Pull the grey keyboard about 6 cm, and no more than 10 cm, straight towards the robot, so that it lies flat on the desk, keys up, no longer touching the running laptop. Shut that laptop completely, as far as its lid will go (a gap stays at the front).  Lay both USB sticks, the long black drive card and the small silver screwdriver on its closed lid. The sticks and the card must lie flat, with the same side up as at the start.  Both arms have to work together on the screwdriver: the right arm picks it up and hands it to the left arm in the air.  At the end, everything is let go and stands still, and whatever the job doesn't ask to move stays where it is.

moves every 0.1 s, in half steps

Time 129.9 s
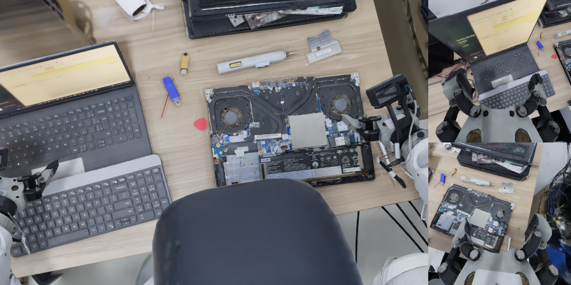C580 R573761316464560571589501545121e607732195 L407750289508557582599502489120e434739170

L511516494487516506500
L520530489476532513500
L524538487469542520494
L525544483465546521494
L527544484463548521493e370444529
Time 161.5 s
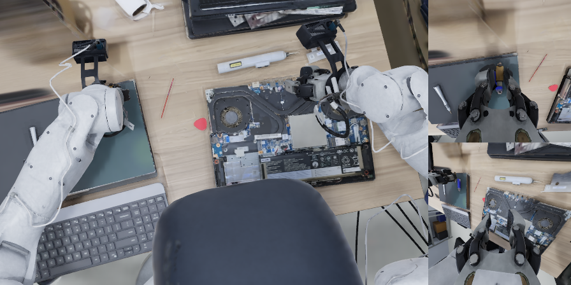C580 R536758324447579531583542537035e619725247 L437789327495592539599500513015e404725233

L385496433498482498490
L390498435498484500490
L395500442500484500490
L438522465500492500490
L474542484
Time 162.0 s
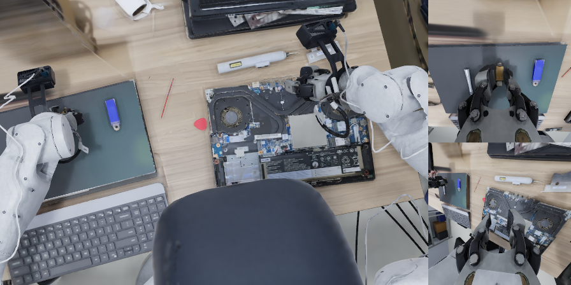C580 R536758324447579531583542537035e619725247 L415791315491592538597500523015e394723218

L499540496
L501530496
L500514500500498500517e510512497
L500508500500498500517e508510497
L502502500500500498513
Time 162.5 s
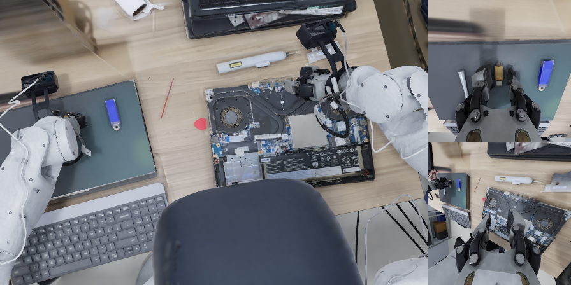C580 R536758324447579531583542537035e619725247 L415796314491592538597500524029e396725217

hold
hold
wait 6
L504470499
L507442495498502500500
L544444474495522503500
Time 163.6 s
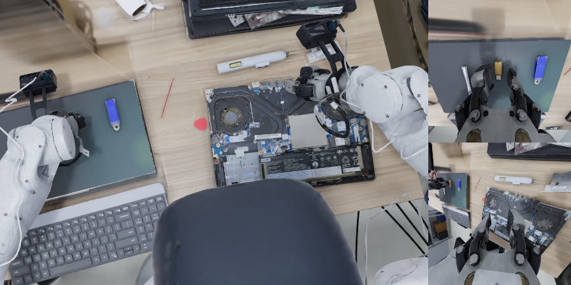C580 R536758324447579531583542537035e619725247 L417790312492593536598500521030e394723216

L579466447493538507500
L606490425489550506500
L609496421487552506500
L609498417485554508505
L609496421487554508505
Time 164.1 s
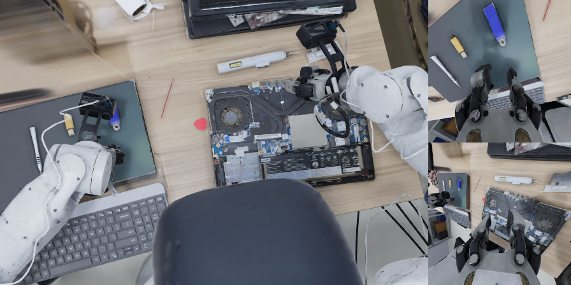C580 R536758324447579531583542537035e619725247 L441788294500596527597507479032e392721217

L610496423487554506505
L613496422485556506500
L611496421487556506500e521502552
L611496421487556506500e527502561
L607496421487556508500
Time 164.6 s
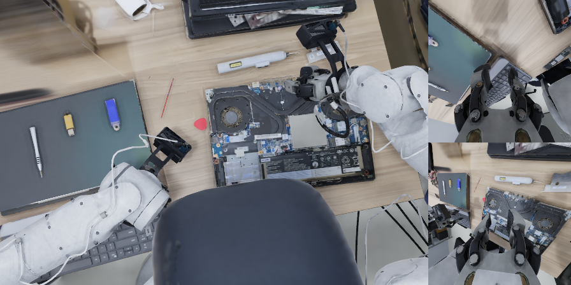C580 R536758324447579531583542537035e619725247 L468788274504599513576506435036e398722228

L608494423487556506500
L606494423487554508506e556460626
L602494426489554508506e578458627
L588516438493548509505
L577536447495540507500
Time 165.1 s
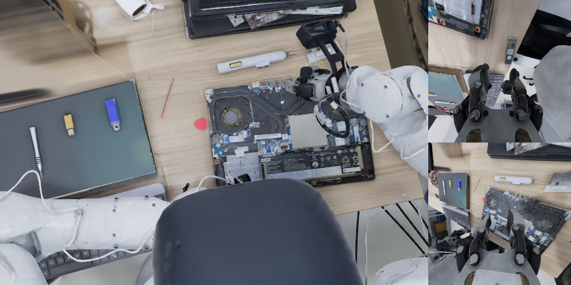C580 R536758324447579531583542537035e619725247 L494789255502600501541501409041e413717251

L544552464495522505500
L517558482498508502500e530496518
L501538496e512486518
L493512503
hold
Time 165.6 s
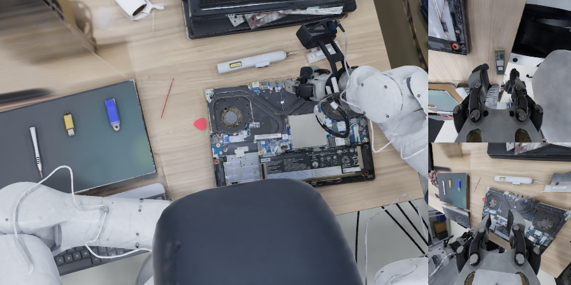C580 R536758324447579531583542537035e619725247 L498797252500600499534499406042e421718255

hold
hold
L500512500
L500524498
L500528498e512488514
L501526496e513482520
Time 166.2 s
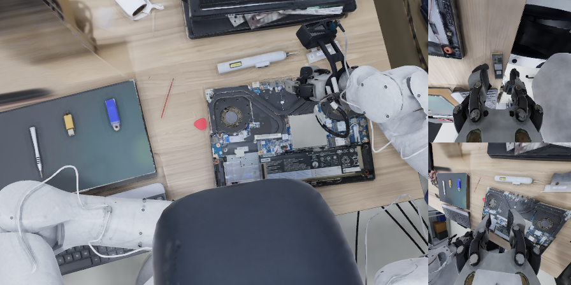C580 R536758324447579531583542537035e619725247 L498801251501600499535499406042e422718256

L495520505
L496516501
L500508500
L500506498e512482518
L500504498500502500466e510480518
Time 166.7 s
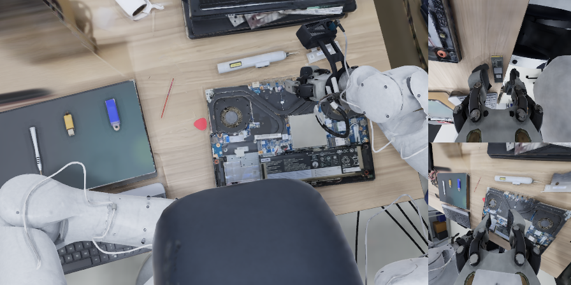C580 R536758324447579531583542537035e619725247 L498804251501600499534499406037e423716258

L497500506502502502466
L498500502500500502477
L500500500500500500490
L500500502500500500490
L500500500500500500490
